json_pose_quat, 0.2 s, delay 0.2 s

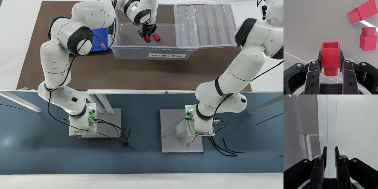R 549 -793 239, -1 -9 -100, 0 -100 9, 18. L 495 -34 96, 2 1 -100, 50 -87 0, 32. Camera -306 4 1070, 36 -1 -93, 1 -100 1
{"right": {"position": [0.549, -0.793, 0.239], "rotation": [0.045, 0.999, 0.000, -0.003], "gripper": 0.018}, "left": {"position": [0.495, -0.034, 0.096], "rotation": [0.004, -0.966, -0.258, -0.012], "gripper": 0.032}}

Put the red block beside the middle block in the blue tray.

{"right": {"gripper": 0.000}, "left": {"position": [0.494, 0.086, 0.207], "rotation": [0.001, -0.904, -0.428, 0.001], "gripper": 0.000}}
